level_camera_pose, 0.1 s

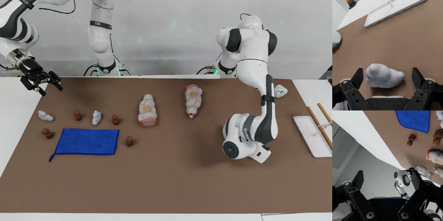R -478 614 548, 69 45 -57, 33 50 80, 84. L 518 841 449, 76 51 41, 13 50 -86, 85. Camera 875, 1 80 60, 100 -2 0
R381654387569545443533550580084 L629710362576551541513550414085

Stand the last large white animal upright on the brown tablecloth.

R381654387569544443533550580085 L626702360575551541512550414084
